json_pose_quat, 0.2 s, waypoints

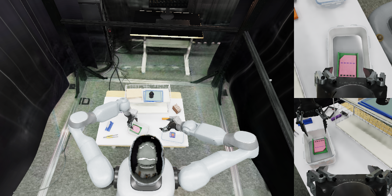R 460 -134 159, 43 53 -73, 78 -63 1, 98. L 479 101 87, -11 -25 -96, -91 41 0, 79. Camera -140 5 1406, 57 0 -82, 1 -100 1
{"right": {"position": [0.460, -0.134, 0.159], "rotation": [0.157, -0.838, -0.401, -0.334], "gripper": 0.098}, "left": {"position": [0.479, 0.101, 0.087], "rotation": [0.114, 0.538, -0.832, 0.075], "gripper": 0.079}}

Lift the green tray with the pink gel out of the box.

{"right": {"position": [0.459, -0.129, 0.160], "rotation": [0.158, -0.841, -0.392, -0.337]}, "left": {"position": [0.479, 0.107, 0.086], "rotation": [0.112, 0.535, -0.834, 0.071], "gripper": 0.078}}
